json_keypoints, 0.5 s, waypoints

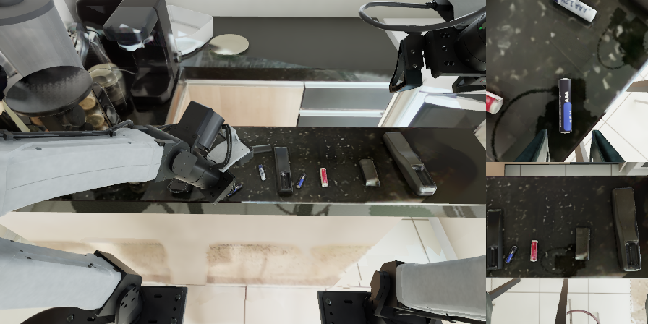R 272 -265 303, 46 3 -89, 2 -100 -2, 98. L 245 60 52, 32 -36 -87, -74 -67 0, 27. Camera -84 8 550, 62 3 -78, 3 -100 -1
{"right": {"points": [216.8, -268.8, 409.4, 270.1, -206.2, 303.9, 273.0, -324.3, 301.4]}, "left": {"points": [205.8, 103.6, 156.9, 227.3, 44.2, 52.1, 262.3, 75.9, 52.0]}}

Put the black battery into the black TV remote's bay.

{"left": {"points": [211.9, 101.4, 113.3, 233.8, 42.5, 8.5, 268.1, 73.6, 8.4]}}
